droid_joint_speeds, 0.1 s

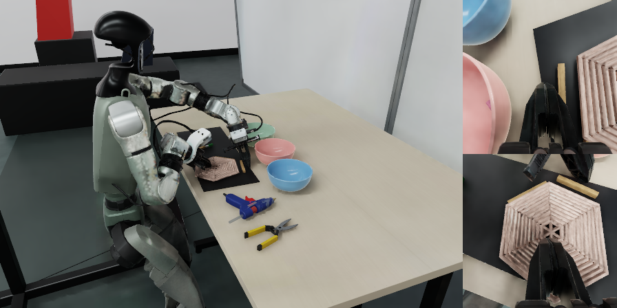R joints -22 -18 41 -37 73 57 -72, 227 10 25, 68 29 -67, 39 -92 -1, 0. L joints -78 34 -84 40 -36 -5 -45, 353 -8 17, 12 -67 -73, -95 12 -27, 0. Camera 7 -1029 628, 24 85 -47, 96 -28 -1

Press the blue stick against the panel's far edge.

[0.02, 0.00, 0.08, 0.05, -0.13, -0.07, 0.09, 1.00, 0.02, 0.19, -0.03, -0.43, -0.01, 0.17, 0.17, 1.00]
